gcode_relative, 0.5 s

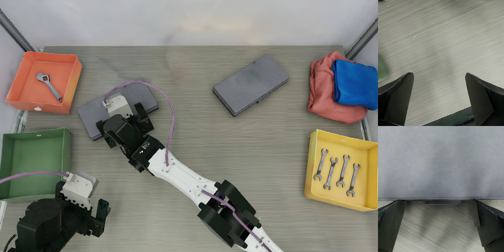R 466 204 23, 72 41 -56, 50 -87 1, 92. L 211 237 135, 68 -27 -68, -38 -93 -1, 76. Camera 135 -7 863, 37 1 -93, 1 -100 0

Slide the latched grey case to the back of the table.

T1 G91 G1 X0.2 Y0.1 Z0.1 A-0.2 B-0.2 C0.1 S92.9
